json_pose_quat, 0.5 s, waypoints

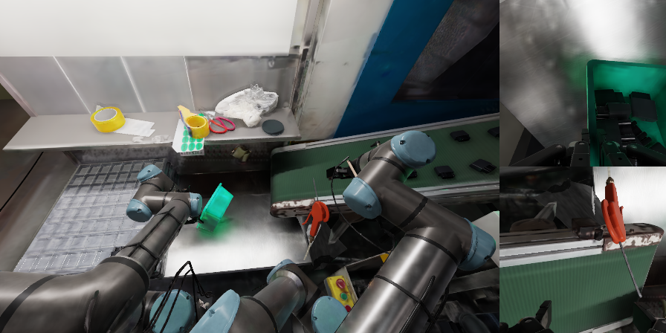R 378 -294 421, 48 0 -88, 0 100 0, 88. L 340 230 137, -10 -51 -86, 96 -26 5, 11. Camera -76 27 949, 68 0 -74, 4 -100 3
{"right": {"position": [0.378, -0.294, 0.421], "rotation": [0.248, 0.002, 0.969, 0.002], "gripper": 0.088}, "left": {"position": [0.340, 0.230, 0.137], "rotation": [0.180, 0.769, 0.580, -0.200], "gripper": 0.011}}

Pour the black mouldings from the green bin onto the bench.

{"left": {"position": [0.345, 0.239, 0.135], "rotation": [0.248, 0.726, 0.560, -0.314], "gripper": 0.000}}
